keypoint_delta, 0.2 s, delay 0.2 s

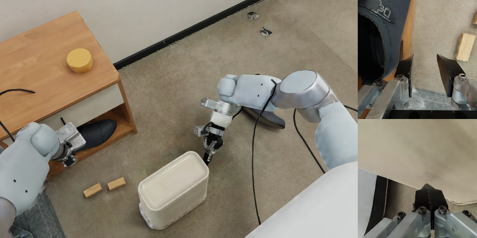R 93 1041 336, -30 52 -80, -40 69 60, 0. L -375 1009 359, -3 98 20, 62 18 -76, 28. Camera 1202, 0 89 45, 100 0 0

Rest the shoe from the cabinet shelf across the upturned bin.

R500500500500500500500500500 L512503506465501515464482521
